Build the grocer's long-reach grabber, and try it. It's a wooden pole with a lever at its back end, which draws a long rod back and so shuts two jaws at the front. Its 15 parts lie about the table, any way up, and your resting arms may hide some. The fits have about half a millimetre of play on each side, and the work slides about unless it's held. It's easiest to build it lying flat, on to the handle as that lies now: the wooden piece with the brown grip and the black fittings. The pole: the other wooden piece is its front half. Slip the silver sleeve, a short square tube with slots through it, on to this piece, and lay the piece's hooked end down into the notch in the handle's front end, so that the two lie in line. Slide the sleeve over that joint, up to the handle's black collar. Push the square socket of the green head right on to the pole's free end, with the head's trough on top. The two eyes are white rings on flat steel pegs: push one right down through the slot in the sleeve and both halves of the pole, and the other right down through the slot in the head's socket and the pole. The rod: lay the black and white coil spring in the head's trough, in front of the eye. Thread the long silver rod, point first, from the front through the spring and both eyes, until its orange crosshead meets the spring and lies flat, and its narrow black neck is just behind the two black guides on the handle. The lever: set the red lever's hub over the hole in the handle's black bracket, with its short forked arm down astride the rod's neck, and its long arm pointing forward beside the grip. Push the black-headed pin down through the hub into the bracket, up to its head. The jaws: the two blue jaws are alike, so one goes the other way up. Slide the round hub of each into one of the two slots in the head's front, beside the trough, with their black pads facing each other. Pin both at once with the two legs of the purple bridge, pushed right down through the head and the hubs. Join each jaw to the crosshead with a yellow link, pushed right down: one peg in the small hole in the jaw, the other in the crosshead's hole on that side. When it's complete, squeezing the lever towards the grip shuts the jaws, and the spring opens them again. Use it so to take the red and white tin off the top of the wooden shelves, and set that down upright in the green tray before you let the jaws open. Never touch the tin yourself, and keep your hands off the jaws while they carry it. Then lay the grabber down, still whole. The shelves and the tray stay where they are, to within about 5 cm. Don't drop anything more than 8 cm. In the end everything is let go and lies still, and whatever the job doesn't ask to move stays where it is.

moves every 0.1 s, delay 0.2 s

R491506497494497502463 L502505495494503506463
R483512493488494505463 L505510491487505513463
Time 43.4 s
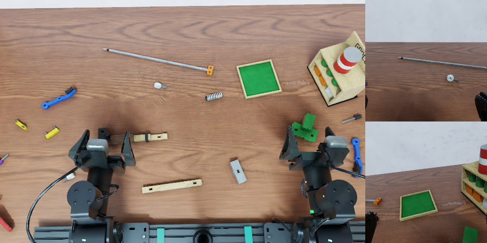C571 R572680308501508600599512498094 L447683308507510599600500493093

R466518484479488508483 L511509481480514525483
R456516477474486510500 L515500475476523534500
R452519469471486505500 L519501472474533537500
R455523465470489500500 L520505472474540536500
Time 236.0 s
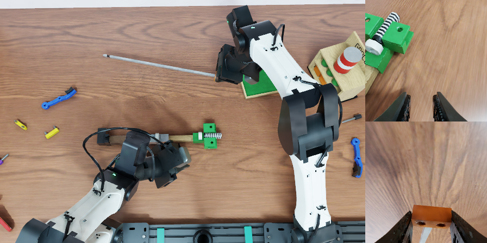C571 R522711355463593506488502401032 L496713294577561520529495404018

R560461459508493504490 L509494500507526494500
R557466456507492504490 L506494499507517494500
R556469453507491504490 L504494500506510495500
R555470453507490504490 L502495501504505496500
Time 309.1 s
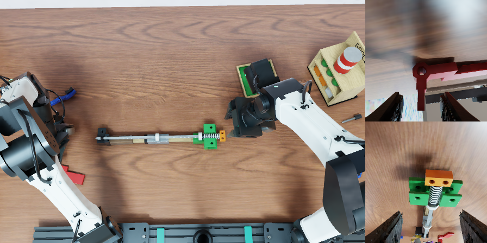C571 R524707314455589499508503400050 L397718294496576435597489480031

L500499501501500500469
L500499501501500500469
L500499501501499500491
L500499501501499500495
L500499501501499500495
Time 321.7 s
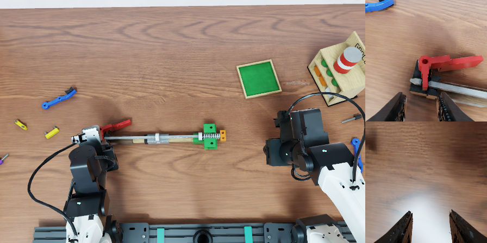C571 R561708301481594530598521495033 L433708307483561577598502520025

R578493511488532505500 L500482509506501500500
R579493511488531505500 L501486508505501500500
R580494511489531507500 L502492505
R581495511489532507500 L501494504
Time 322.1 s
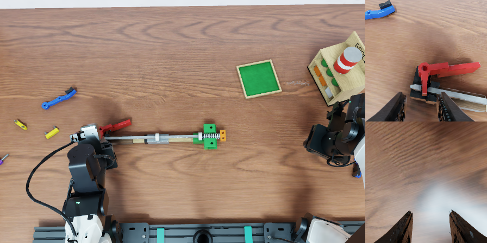C571 R587707301485597518585522452033 L433705308483559579598502520025

R576498522489531507500 L500494504
R570499533489531507500 L501494504
R563503549488531505500 L501494504
R558505559487531504500 L501494504
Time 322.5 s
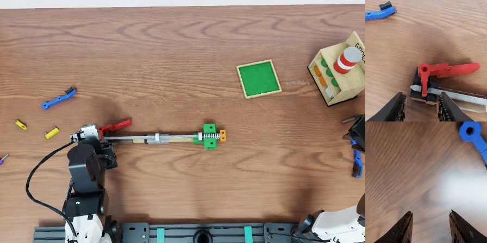C571 R611707306479597508562520424033 L433705308483559579598502520025

R546511556488528502500 L501494504
R537517548489524501500 L501494504
R519523529491517500500 L501494504
R506529518494510499500 L501494504
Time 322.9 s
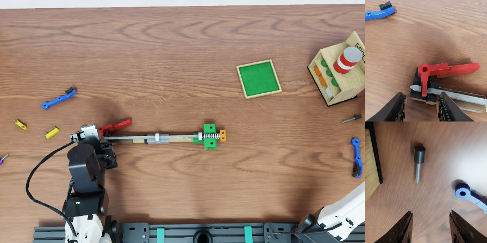C571 R627709323473596502537512408033 L433705308483559579598502520025

R499524508496505499500 L501495503
R499518505497503499500 L501496503
R499514501497502499500 L500497502
R499514500496501500500 L500498501
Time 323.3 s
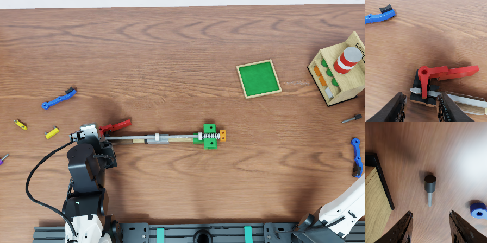C571 R628714327473596501531510405033 L433704309483558580598502520025

R498513499496501500500
R499512500497501500500
R499510500
R499510500497501500500
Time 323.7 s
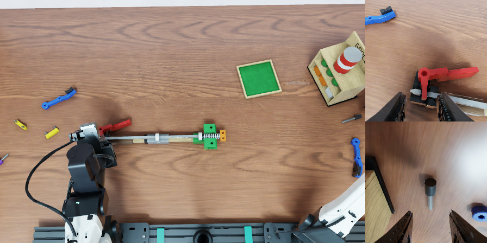C571 R628716327473596501530509405033 L433704309483558580598502520025

R499510500497501500500
R499509500497500499500
R499509500
R499509500
R499509500
R499509500
R499509500
R499509499
R499509499497501499500
R500509499
R500508499
R500508499
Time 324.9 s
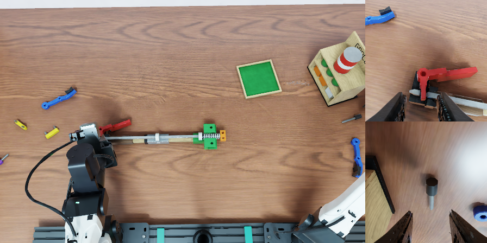C571 R628716327473596501530509405033 L433704309483558580598502519025

R500508499
R500508499
R500508499
R500508499
R500507499
R500506499
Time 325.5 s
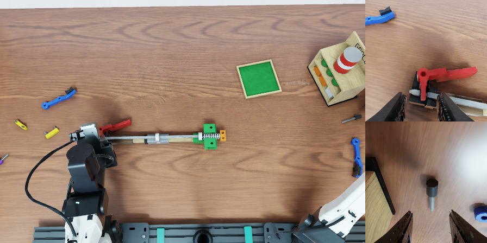C571 R628716327472596501529509405033 L433704309483558580598502519025

R500505499
R500505499
R500509499
R499513499
R498517499499499499500
R497518499
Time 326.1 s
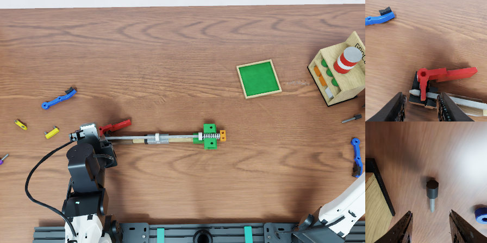C571 R628717327473596501529509405033 L433704309483558580598502519025

R497516498
R498514499
R498513498
R498514498
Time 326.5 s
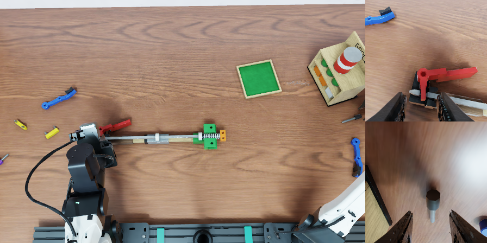C571 R627722328473596501530509405033 L433704309483558580598502519025

R497513498
R498512499
R498510499
R499508499
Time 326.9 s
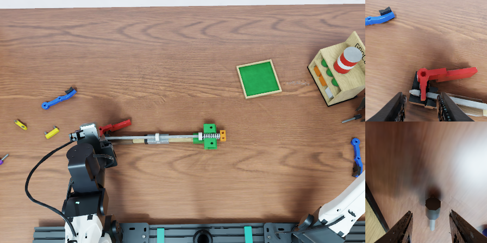C571 R627724327473596501530509405033 L433704309483558580598502519025

R499506498
R500505498
R500505499
R500505499
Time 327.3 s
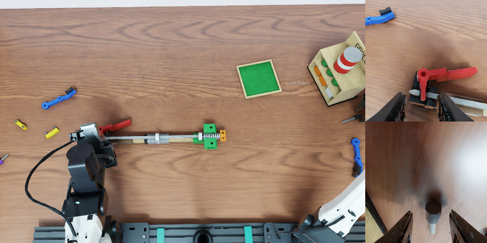C571 R626725327473596501530509405033 L433704309483558580598502519025

R500505499
R500505499
R500505499
R500505499
R500504498
R500503499
R500502499
R501502499
hold
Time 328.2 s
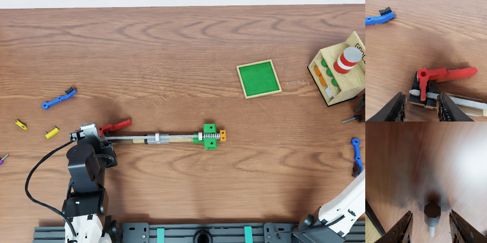C571 R626726327473596500530508405033 L433704309483558580598502519025

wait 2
R501502500499500499494 L490504496500505500500
R502503500499500499494 L480508492500510500500
R501503500500500499494 L465518483499522500500
R501501501 L462530475498535499500
R500500500500500500474 L477530478499541499500
R500499500500500500475 L493509492508543501500
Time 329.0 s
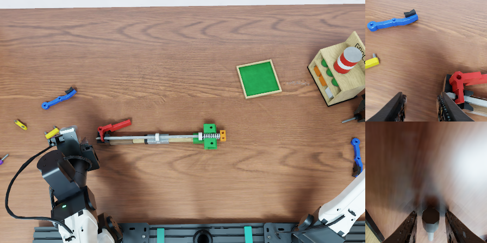C571 R627727327474597499530508405025 L415709303485563576598499521025

R504489502502501499488 L505493503513534506500
R509478503504501497488 L507489505512522507500
R512467502505501496488 L511493503508513504500
R513456501506501495490 L509497501505507501500
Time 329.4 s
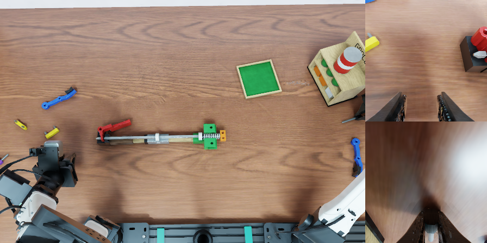C571 R627727327474597499530507405012 L411713301510561579599497489025

R514442499508500494490 L507500500503504499500
R516431496509499493490 L506501499502502498500
R510419497515491491490 L506501498501502497500
R502415498519484490490 L506502498501502497500
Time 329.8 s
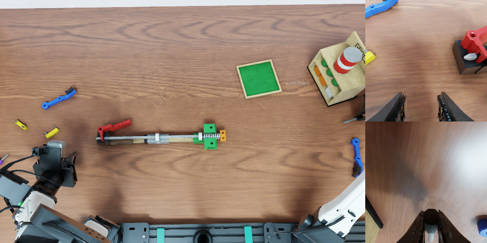C571 R626719324472596498529506405012 L412712302512558580599500484025

R487412500523474489490 L505502498501501497500
R475415500525468489490 L505502498501501497500
R454436499525465490490 L505502498501501497500
R435456500524463492490 L505502498501501497500
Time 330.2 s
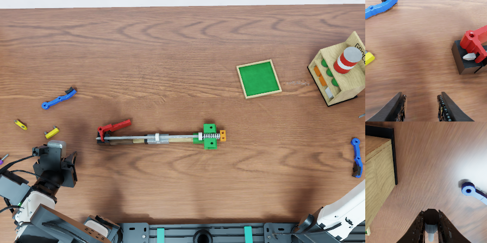C571 R625695323483598511547518414012 L412712302513558580599501484025

R422474501523463494490 L505502498501501497500
R417481500522465495490 L505502498501501497500
R416484498522466496490 L505502499501501497500
R415484497523467497490 L505502499
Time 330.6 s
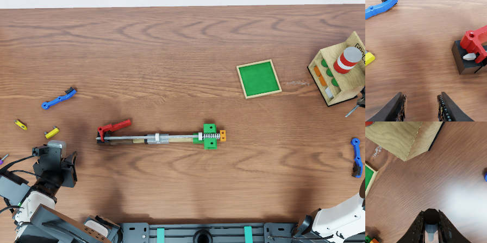C571 R603688324484596525577528442012 L412712302513558580599501484025

R416485496523468498490 L505502499
R416486495522468499490 L504502498
R416487495522468501490 L504502498
R416488494521469502490 L504502498
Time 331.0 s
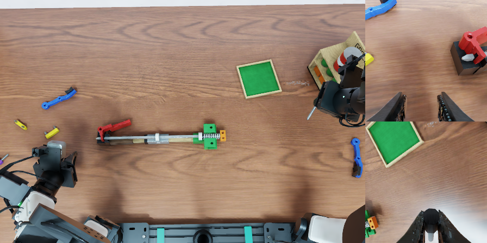C571 R575687325478589540593532480012 L412711302514557581599500483025

R417488493521469503490 L504503498
R418488492520469503490 L504503498
R419489491520470504490 L504503498
R419489491520470505490 L504503498
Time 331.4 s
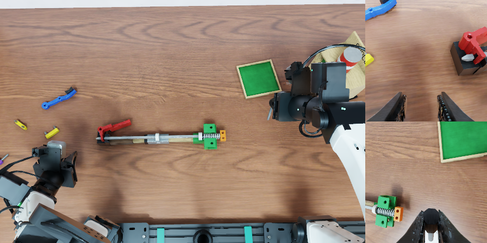C571 R546686326462579548592532521012 L412711302514557581599500483025

R420490490519470506490 L504503498
R421491490519469506490 L504503498
R421497490517469506490 L504503498
R421500489516468506490 L503503499
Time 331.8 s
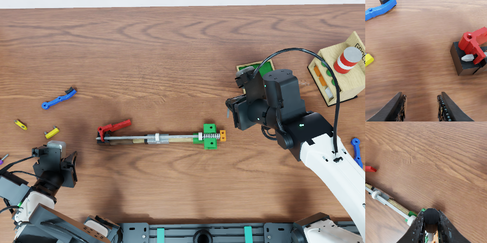C571 R517683326441563550578527557012 L412711302514557581599500483025

R421499489516469506490 L503502499
R420494490517469508490 L503502499
R417484493518471510490 L503502499
R416478495518474511490 L502502499
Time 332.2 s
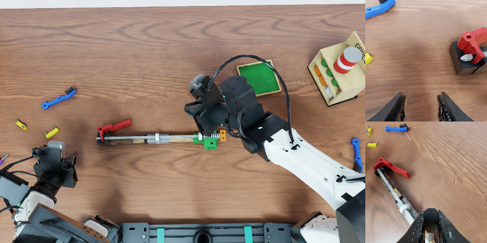C571 R490688324424553537554520582012 L413712302514557581599499483025

R417479495517477510490 L502502499
R417480495515479510490 L502502499
R418481496515480509490 L502502499
R418480496515481510490 L502502499
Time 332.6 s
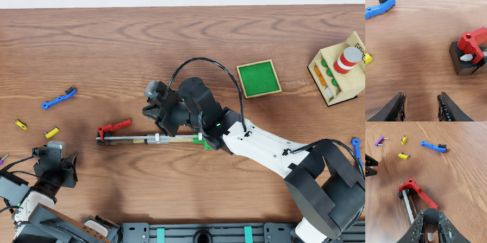C571 R461687323412541524531511594012 L413712302514557581599499483025

R426483496514482509490 L502502499
R435488496513484508490 L502502499
R458500497509488506490 L502502499
R478511497505492503490 L502502499
